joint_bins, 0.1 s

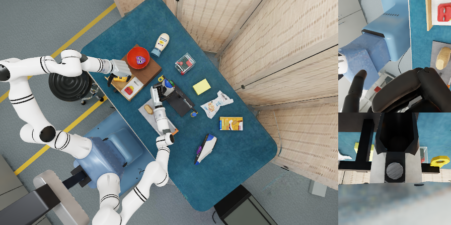R joints 85 -104 3 -44 -93 43 -49, 537 96 170, 76 -3 -65, -1 100 -6, 76, tips -32 58 140, -35 147 137, -30 80 72, -46 83 66, -64 89 60. L joints -46 -38 -60 -92 -113 56 163, 351 259 293, -60 -43 -68, 79 -17 -59, 90, tips 36 49 139, 37 154 135, 32 81 71, 49 85 65, 65 90 57. Camera 438 -59 1235, 2 3 -100, 78 -63 -1

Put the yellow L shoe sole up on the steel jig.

125 141 137 98 141 121 99 222 128 128 128 128 129 128 128 128 128 128 128 128 128 128 128 128 128 128 128 128 128 128 254 128 128 128 128 128 128 128 128 128 128 128 128 128 128 128
